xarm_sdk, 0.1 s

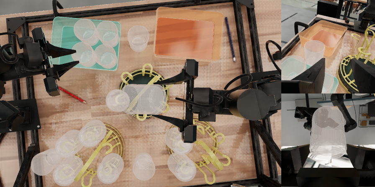R 1 -35 326, 15 98 -12, -99 16 4, 71. L 149 183 231, 16 -94 -29, -97 -20 13, 30. Camera 0 9 799, 4 -1 -100, -11 -99 1
right.set_servo_cartesian([0.8, -34.9, 325.8, 163.3, 82.7, -115.8])
right.set_gripper_position(758)
left.set_servo_cartesian([149.4, 183.0, 230.8, 155.7, -71.6, -55.0])
left.set_gripper_position(315)

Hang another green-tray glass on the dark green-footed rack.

right.set_servo_cartesian([-22.9, -33.5, 322.4, 171.4, 74.4, -109.8])
right.set_gripper_position(607)
left.set_servo_cartesian([170.2, 190.3, 206.2, 161.2, -62.3, -57.7])
left.set_gripper_position(324)
